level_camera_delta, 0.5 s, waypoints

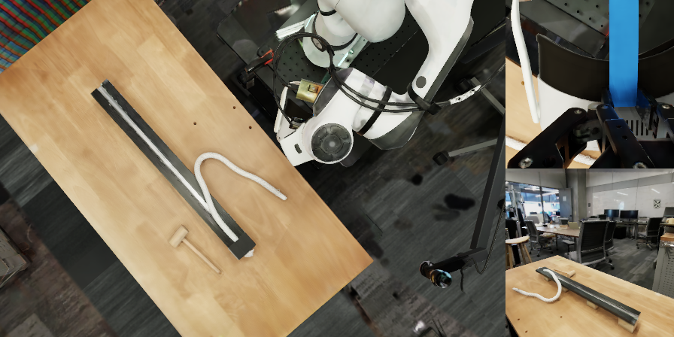R 160 1034 165, 6 97 23, 96 0 -28, 25. Camera 1240, 0 100 6, 100 0 0

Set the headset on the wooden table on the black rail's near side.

R292517541499533501475
